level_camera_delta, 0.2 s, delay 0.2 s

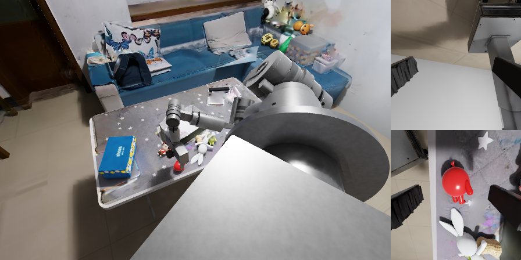R -98 838 529, -1 100 0, -51 0 86, 83. L -701 757 -95, 58 68 -44, 61 0 80, 96. Base. Head -52 48. Camera 918, -1 75 66, 100 1 0

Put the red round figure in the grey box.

R500514501500492500499 L500500500 B500500500
